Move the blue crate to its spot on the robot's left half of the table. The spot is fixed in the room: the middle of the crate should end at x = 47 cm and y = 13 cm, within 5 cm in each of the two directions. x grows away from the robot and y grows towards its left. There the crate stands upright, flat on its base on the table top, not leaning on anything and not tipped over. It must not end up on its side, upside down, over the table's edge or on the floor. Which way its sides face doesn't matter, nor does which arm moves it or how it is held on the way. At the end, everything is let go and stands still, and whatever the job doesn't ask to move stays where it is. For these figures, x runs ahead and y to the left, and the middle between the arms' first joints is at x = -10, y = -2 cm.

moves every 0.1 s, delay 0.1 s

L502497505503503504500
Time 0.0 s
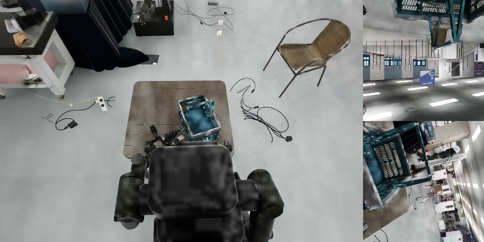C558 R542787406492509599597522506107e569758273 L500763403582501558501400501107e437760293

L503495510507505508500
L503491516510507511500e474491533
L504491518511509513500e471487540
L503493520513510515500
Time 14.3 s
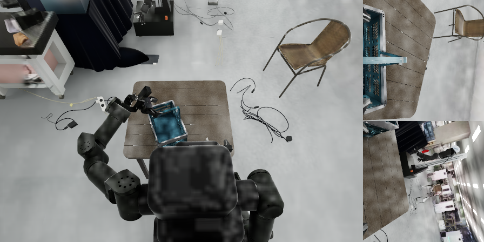C558 R542787406492509599597522506107e569758273 L462761439576558527534500406100e401713341

L498496499
L501501498
hold
hold
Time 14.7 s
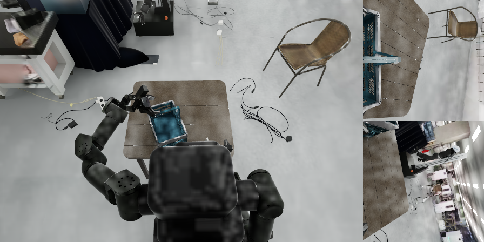C558 R542787406492509599597522506107e569758273 L461758439578556528534500406107e400713340

hold
hold
hold
hold
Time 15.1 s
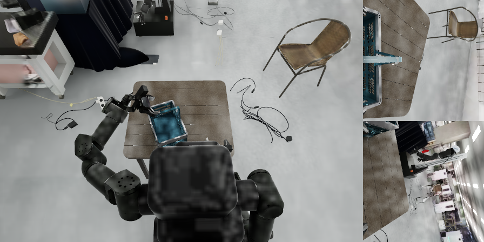C558 R542787406492509599597522506107e569758273 L461758439578556528534499406107e400713340

hold
hold
hold
hold
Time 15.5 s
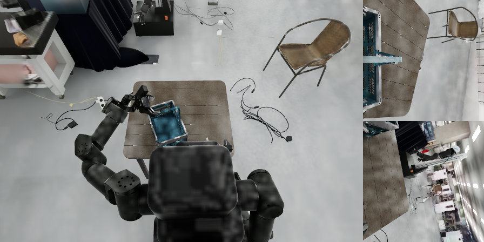C558 R542787406492509599597522506107e569758273 L461758439578555528534499406107e400713340

hold
hold
hold
hold
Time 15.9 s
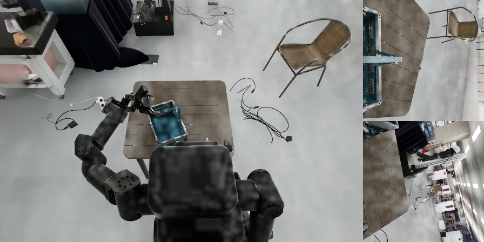C558 R542787406492509599597522506107e569758273 L461758439578555528534499406107e400713340

done
